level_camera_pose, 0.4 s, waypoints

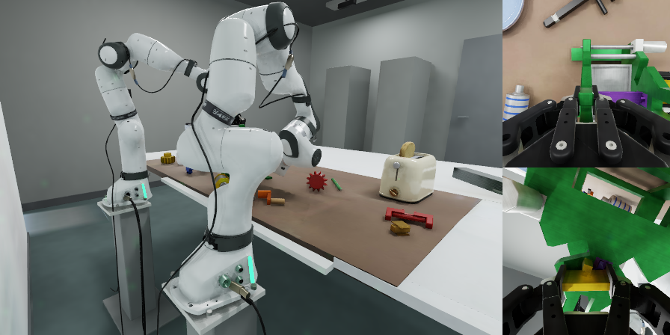R 17 181 1180, -64 5 77, -70 36 -61, 51. L -63 118 1274, 19 97 18, 66 1 -75, 17. Camera 327, 0 22 98, 100 0 0
R504545545436505577430536439051 L484530568519597518566501425017

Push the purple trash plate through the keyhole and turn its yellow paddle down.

R504547545433504574426501433011 L483536566516598515566501425000
